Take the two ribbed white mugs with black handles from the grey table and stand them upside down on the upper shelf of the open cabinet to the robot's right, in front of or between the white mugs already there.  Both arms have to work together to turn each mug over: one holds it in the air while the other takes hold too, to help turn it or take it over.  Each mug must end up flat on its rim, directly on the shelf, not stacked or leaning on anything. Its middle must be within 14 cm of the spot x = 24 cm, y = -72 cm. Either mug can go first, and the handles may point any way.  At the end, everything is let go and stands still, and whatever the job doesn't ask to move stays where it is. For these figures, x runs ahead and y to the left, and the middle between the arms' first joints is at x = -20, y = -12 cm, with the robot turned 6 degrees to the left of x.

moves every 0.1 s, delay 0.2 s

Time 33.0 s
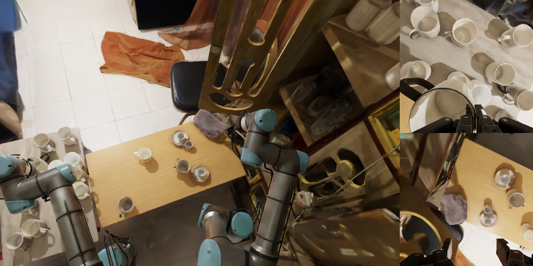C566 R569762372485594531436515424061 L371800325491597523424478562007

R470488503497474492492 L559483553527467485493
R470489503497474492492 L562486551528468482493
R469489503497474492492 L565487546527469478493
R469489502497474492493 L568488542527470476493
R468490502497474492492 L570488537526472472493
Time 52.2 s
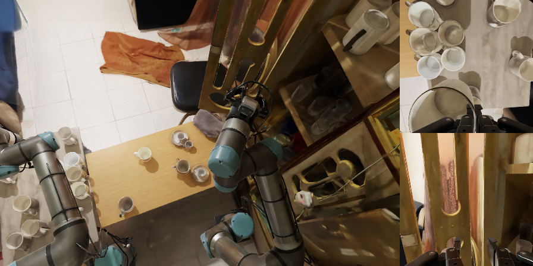C566 R564680367534531589593504463038 L356799352493595529403501475005

R455565500471494521500 L613484519534503493495
R455565500470497521500 L614486517534504490495
R455565500469500521500 L614487515533506487495
R456565500468502520500 L615487512533508484495
R456564500466505519500 L615487510532509481495
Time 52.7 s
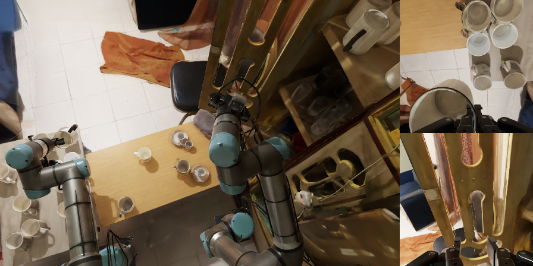C566 R551698367520559579593513467038 L386794358499581558403513479005

R456564499465507518500 L616486508531511479495
R456564499464510517500 L616486506529512476495
R456563499464512516500 L616486505527514475495
R456564499464515514500 L616486503525516472495
R455564499464517512500 L616486501524517471495
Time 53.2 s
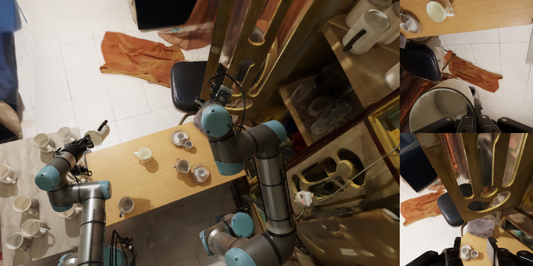C566 R536719367509587548587516454038 L424790363523554581408539500005

R456562500467517509500 L616487500522519469495
R457560500470516507500 L616487498520521468495
R461555500476514504500 L616488497517521469495
R463551500481511503500 L616488496515522470495
R468545501486508502500 L611489495511519475495
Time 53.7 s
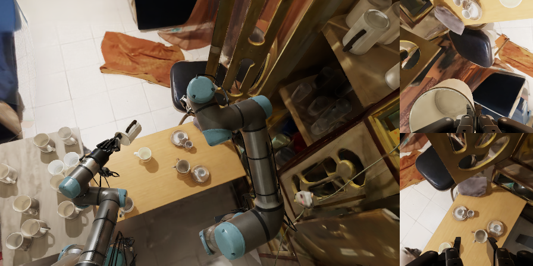C566 R524738367505599516577506437038 L459785364551522583427562528005

R471540501490505501500 L607490495509517479495
R477533501494503500500 L595492495506512484495
R481527501496502500500 L584492496504509489495
R487519501 L568493497502506493495
R491512501 L555494498501503495495
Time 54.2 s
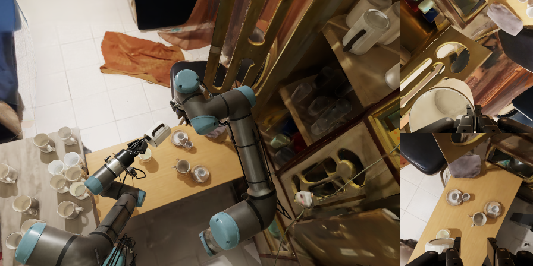C566 R516749367505600506573500432038 L490783364567503574447572545005

R495507501 L537496498501502497495
R497504501 L523497499
R498502500 L512498499
R499502500 L506499500
L502499500
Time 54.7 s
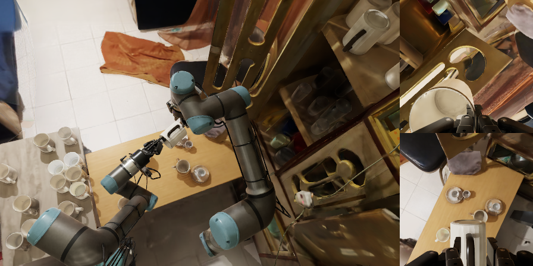C566 R514751367505600505573500432038 L501782363569500573450573547005

hold
hold
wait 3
R499508498501500501500
R498516497
R498524496503500502500
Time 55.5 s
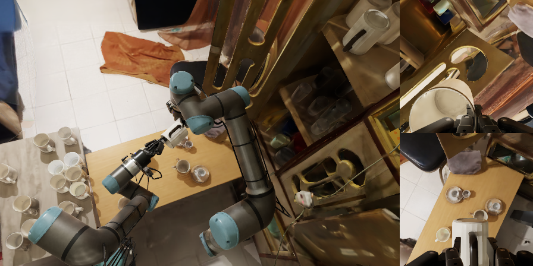C566 R514752367505600505573500432038 L501782363569500573451573547005

R499530496503500503500
R500530498503500503488
R500528499503500502488
R501520500502500502462
R501513500501500501462
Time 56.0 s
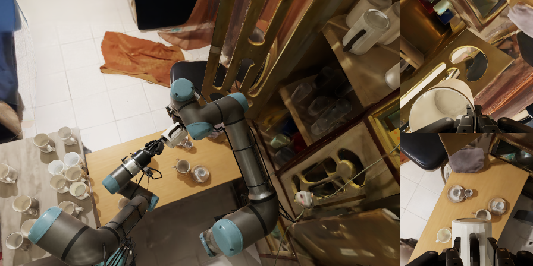C566 R513760367502600507573503432033 L501782363569500573451573547005

R501507500501500501472
R501503500500500500474
R501501500500500500486
R501500500500500500488
R501500500500500500488
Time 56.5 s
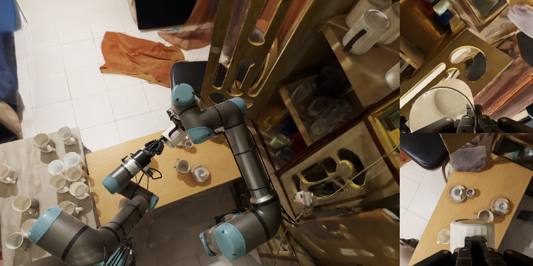C566 R513763367502600508573504432013 L501782363569500573451573547005

R501500500500500500488 L500500499500500500525
L500499499500500500525
L500500499500500500525
L500499499500500500525
L496501495499500500514
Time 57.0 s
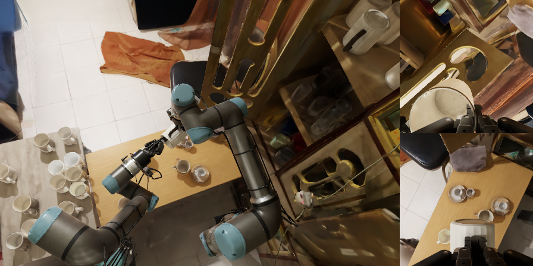C566 R513763367502600508573504432013 L501781363569500573451573547016

L491502491
R504493499 L482502482
R507488498 L475502474
R512478497 L461502469500496500500
R516470496502500500490 L449502467500493500500
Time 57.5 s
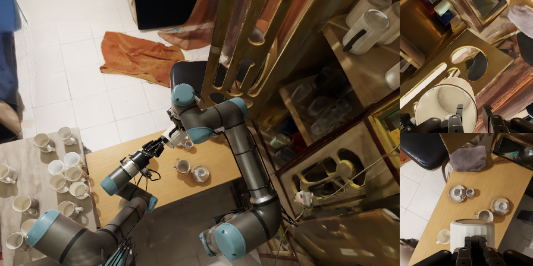C566 R514763367502600508573504432013 L499781360569500573451573547030

R522460494504499500490 L436501474500487500500
R527452493505499500490 L426501481500482500500
R533442492509498499490 L425501490500480501500
R537435491512497499490 L427502496499480501500
R543425490518495497490 L437502499499484501500
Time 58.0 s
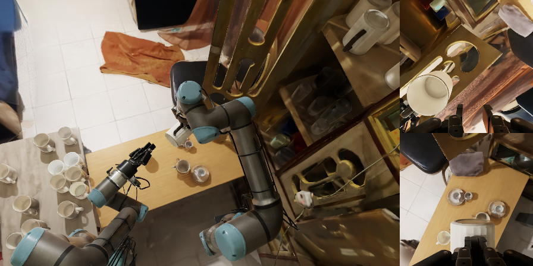C566 R521750365502599512574507433013 L479781352558500581445573540030

R547418489523493496490 L446502501499488500500
R551411489527492493490 L463502501500492500500
R553407488531491491490 L476501501500495500500
R555404488533491489490 L487501501
R555402488534491487490 L494501501
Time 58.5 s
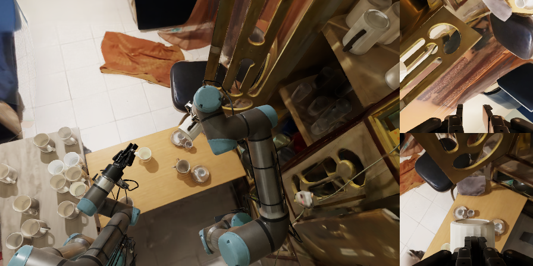C566 R535726362505593536579518441013 L465781352548500588440573533030

R556401487534491484490 L497501501
R556401487533492483490 L499502500
R556400487533493481490 L499502500
R556400486532493480490
R556400486531494479490
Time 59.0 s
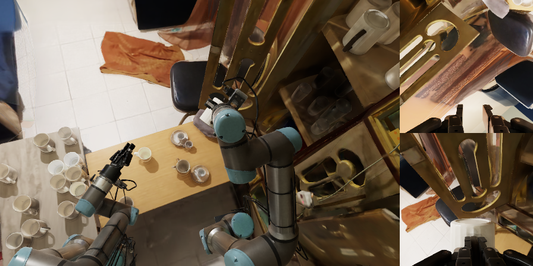C566 R550700360513576563586523455013 L463781352547500588440573532030

R557400486530496479490
R557401485529498478490
R557401485529500478490
R557401484528504478490
R557400484527508478490
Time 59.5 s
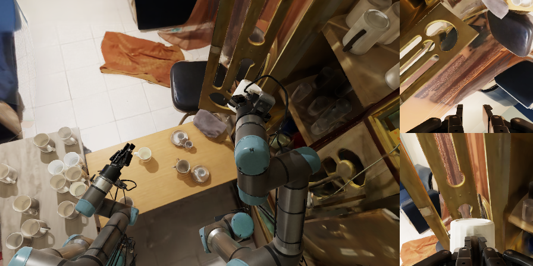C566 R567670356523548585593516466013 L463782352547500588440573532030

R558401484525515478490
R559401484524521479490
R564406487521530479490
R569411490519538480490
R577425496516542482490
